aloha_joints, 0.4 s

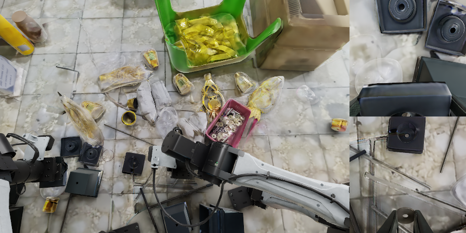R joints 50 80 59 -42 -11 -17, 191 5 140, 14 47 -87, 94 -34 -3, 17. L joints 21 92 74 -66 2 34, 286 372 126, 11 0 -99, -23 -97 -2, 74. Camera 148 1 765, 28 -9 -96, -30 -95 0
[0.366, 1.598, 1.286, -1.160, 0.041, 0.596, 0.75, 0.866, 1.391, 1.033, -0.734, -0.200, -0.299, 0.17]

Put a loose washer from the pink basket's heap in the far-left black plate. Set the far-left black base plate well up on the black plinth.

[0.282, 1.478, 1.190, -1.213, 0.070, 0.678, 0.33, 1.018, 1.440, 1.038, -0.445, -0.128, -0.138, 0.00]
